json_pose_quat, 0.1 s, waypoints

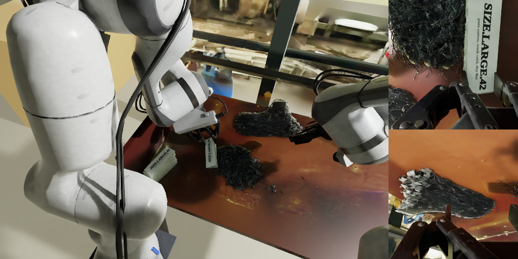R 484 -111 127, 34 45 -83, -79 61 0, 73. L 428 175 24, 2 -42 -91, -35 85 -40, 35. Camera -119 12 731, 61 25 -75, 37 -93 -1
{"right": {"position": [0.484, -0.111, 0.127], "rotation": [0.264, -0.422, 0.857, 0.131], "gripper": 0.073}, "left": {"position": [0.428, 0.175, 0.024], "rotation": [0.030, 0.176, -0.961, 0.213], "gripper": 0.035}}

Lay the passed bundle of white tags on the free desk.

{"right": {"position": [0.485, -0.111, 0.128], "rotation": [0.265, -0.419, 0.859, 0.128], "gripper": 0.072}, "left": {"position": [0.425, 0.175, 0.025], "rotation": [0.033, 0.174, -0.960, 0.217], "gripper": 0.000}}
